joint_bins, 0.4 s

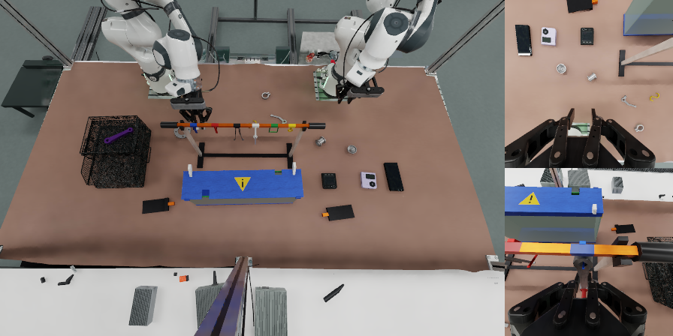R joints -4 -19 47 -146 -7 152 47, 416 -207 255, 43 1 -91, 2 -100 0, 20. L joints -24 -46 7 -160 6 114 -24, 291 437 279, 1 1 -100, -1 -100 -1, 40. Camera 868 27 1050, -31 0 -95, -1 100 0

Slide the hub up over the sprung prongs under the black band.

127 128 129 128 127 128 128 104 128 128 128 128 128 128 128 117
